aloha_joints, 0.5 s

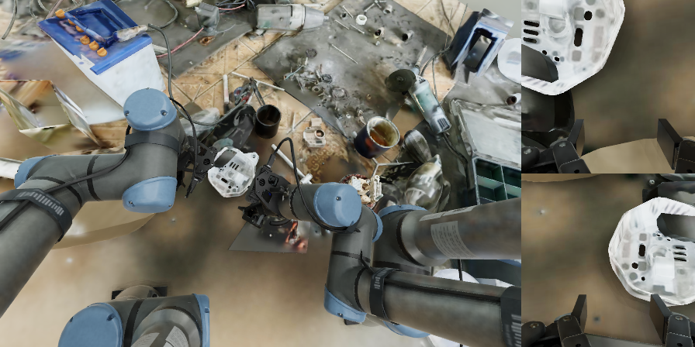R joints -19 -84 -156 6 85 7, 273 7 94, 28 51 -81, 88 -47 0, 57. L joints -91 -81 -134 -55 90 116, 354 167 98, 0 0 -100, -88 47 0, 65. Camera 105 28 757, 34 -9 -94, -8 -99 7
[-1.587, -1.420, -2.339, -0.953, 1.568, 2.022, 0.74, -0.324, -1.467, -2.728, 0.103, 1.476, 0.114, 0.65]

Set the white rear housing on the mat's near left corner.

[-1.529, -1.371, -2.393, -0.930, 1.434, 1.737, 0.73, -0.667, -1.574, -2.536, -0.104, 1.827, -0.483, 0.82]
